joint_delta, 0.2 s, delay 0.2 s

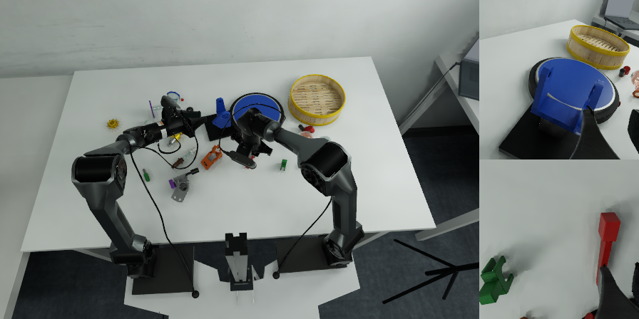R joints 37 115 -87 -5 64 -108, 326 -62 65, 9 -5 -99, 50 86 0, 20. L joints 0 109 -59 78 -58 -58, 429 108 154, 48 -83 -27, -81 -54 22, 29. Camera -144 -4 924, 46 -1 -89, -6 -100 -1

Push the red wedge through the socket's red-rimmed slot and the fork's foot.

R492527517502461494501 L500500500500500500501
